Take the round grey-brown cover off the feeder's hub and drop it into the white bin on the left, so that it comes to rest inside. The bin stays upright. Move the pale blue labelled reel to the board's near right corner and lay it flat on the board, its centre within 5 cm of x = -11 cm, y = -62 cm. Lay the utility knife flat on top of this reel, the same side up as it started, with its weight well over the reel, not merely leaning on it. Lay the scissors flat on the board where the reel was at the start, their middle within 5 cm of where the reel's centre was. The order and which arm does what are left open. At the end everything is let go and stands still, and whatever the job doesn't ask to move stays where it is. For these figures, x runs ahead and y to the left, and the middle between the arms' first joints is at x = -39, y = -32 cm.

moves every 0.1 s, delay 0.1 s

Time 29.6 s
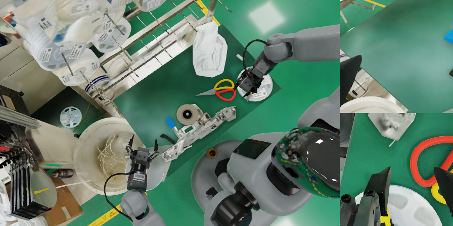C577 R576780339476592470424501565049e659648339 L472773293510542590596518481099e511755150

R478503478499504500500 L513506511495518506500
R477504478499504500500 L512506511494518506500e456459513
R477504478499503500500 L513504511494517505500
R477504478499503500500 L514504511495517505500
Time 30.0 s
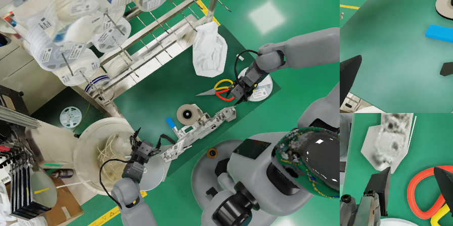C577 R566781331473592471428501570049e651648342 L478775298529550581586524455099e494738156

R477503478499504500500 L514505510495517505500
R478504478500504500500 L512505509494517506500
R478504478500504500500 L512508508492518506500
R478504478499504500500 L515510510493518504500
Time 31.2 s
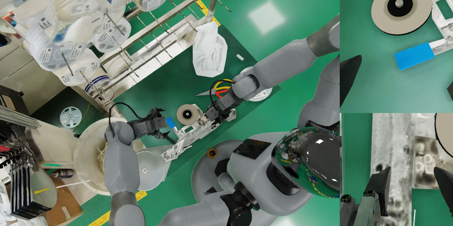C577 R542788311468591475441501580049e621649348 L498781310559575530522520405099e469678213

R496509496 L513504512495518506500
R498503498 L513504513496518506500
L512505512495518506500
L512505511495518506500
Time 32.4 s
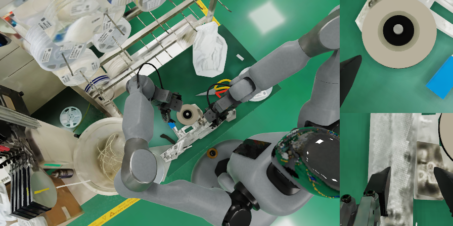C577 R540791309468591474441502580049e616650350 L511784319550586487467505406099e473679249

L504502505498507502500
L504502505498507502500
L503501504499505502500
L502501503
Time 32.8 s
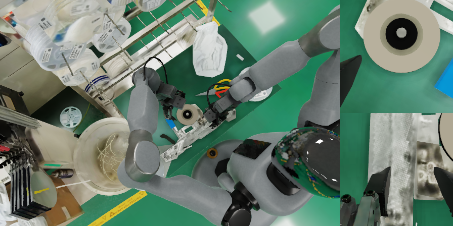C577 R540791309468591474441502580049e616650350 L513785320546587480458501409099e475681255

hold
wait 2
L502513500
R500501500 L504525500
L506525497
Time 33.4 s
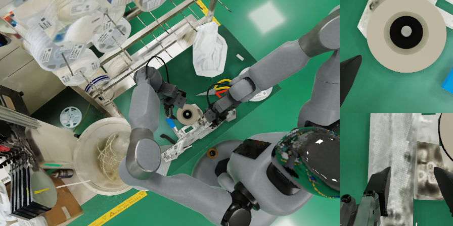C577 R540791309467591474441502580049e616650350 L513787322545587480458501409099e475682256

L505519496
L505511496e495510499
R500501500 L507507495e494509497
L506502497500500499468
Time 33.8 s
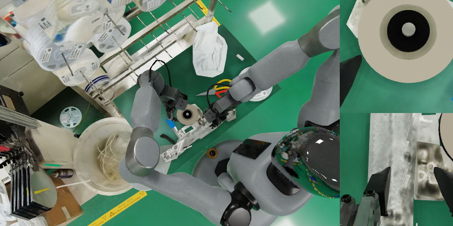C577 R540791309467591474441502580049e616651350 L515794320545587479457501410099e474686258

L503500498500500500468
L500501499500500500474
L500501499500500500474
L500500499499500500474
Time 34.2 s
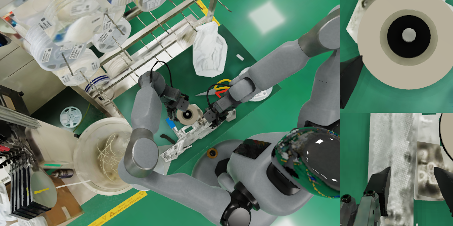C577 R540791309468591474441502580049e616651350 L516794320545587480457501410093e474686257

R500502500 L500498499501500502490
R500504500 L500496499502500504490
R501503500 L500494499502500506490
R501502501 L500493499503500507490
R502502501 L500492500503500506490
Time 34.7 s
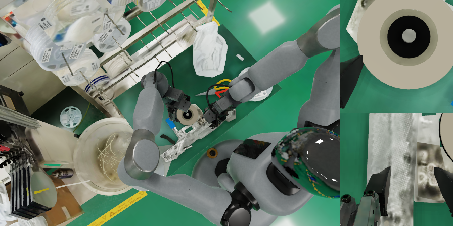C577 R540792309467591474440501580049e615651350 L516794320540590482458501409093e474683256

R502501501 L501491500503500505490
R502501501 L500486500502500503490
R502501501e502504504 L500481500
R507481505e525492496 L501475500
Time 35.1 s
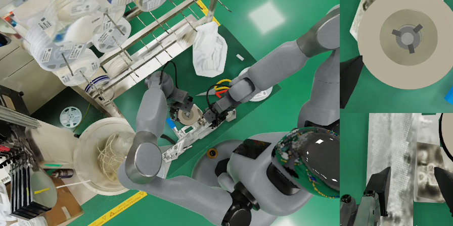C577 R540792309467591474440501580049e617651350 L516790320534593485457501410093e476678253

R512461508 L503470501
R505469506 L502479502
R500489503 L502492502
L502498500
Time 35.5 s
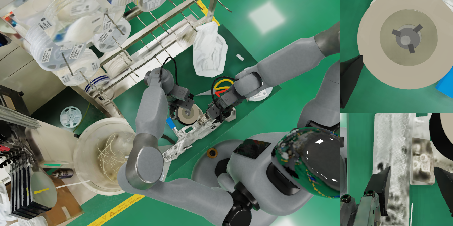C577 R543783311467591474441501580049e627647347 L516782320533593485457501410093e477675251

L502498500
L502498500
L502498500
hold
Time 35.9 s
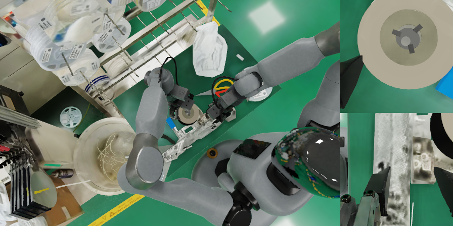C577 R543783311468591474441502581049e627647347 L516782320534593485457501410093e477675251

hold
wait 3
L485499502500495500490e498501495
L446497504500480500490e491503479
L392496499501461500490e482506457
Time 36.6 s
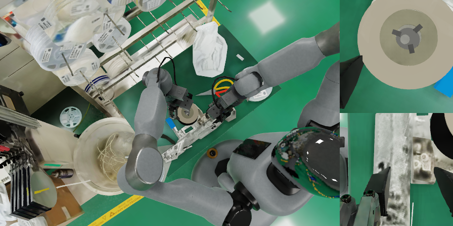C577 R543782311467591474441502580049e627647347 L512781320536593487463501407093e475675248

L347496481502447500490e479511438
L397498482501465500490e487508460
L393501461500463500490e490510457
L373504433501452497490e491516444
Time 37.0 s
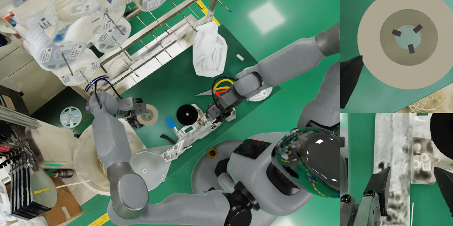C577 R543782311467591474441502580049e627647347 L467780315538592510519502402093e469679229

L393507437500463500490e492514453
L418509434499469500490e497513462
L428506433501469499490e499513464
L431512426500472499490e499515464
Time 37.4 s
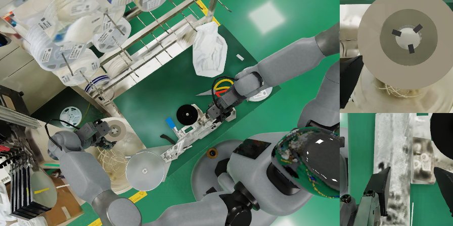C577 R543782311467591474441502580049e627647347 L427782290530591529567502425093e467683213

L473506467499489499490e500507488
L496497500
L500500502
hold
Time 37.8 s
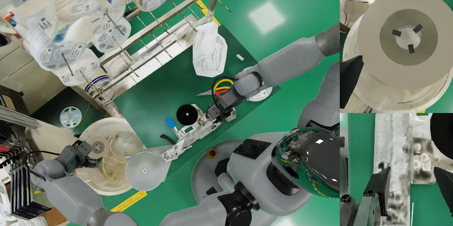C577 R543782311467591474441502580049e627647347 L415784277526591533579500438093e466687205

hold
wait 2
L500500501500500500514
L500500500500500500507
L500500500500500500505
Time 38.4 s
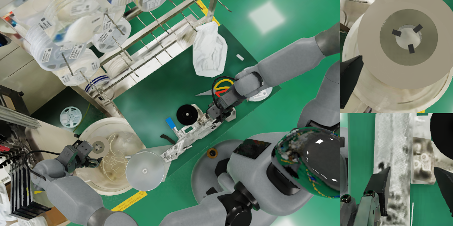C577 R543782311467591474441502580049e627647347 L415784277526591533579500438095e466687205

hold
hold
hold
hold
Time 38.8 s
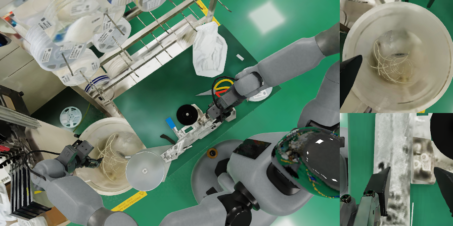C577 R543782311467591474441502580049e627647347 L415784277526591533578500438098e466687205

hold
hold
hold
hold
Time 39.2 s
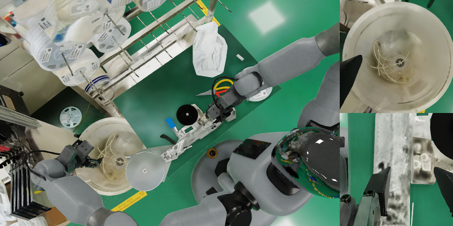C577 R543782311467591474441502580049e627647347 L415784277526591533578500438098e466687205

hold
hold
hold
hold
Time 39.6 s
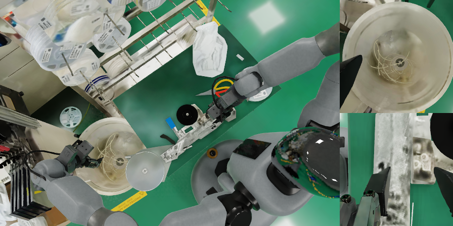C577 R543782311467591474441502580049e627647347 L415784277526591533578500438098e466687205

hold
hold
hold
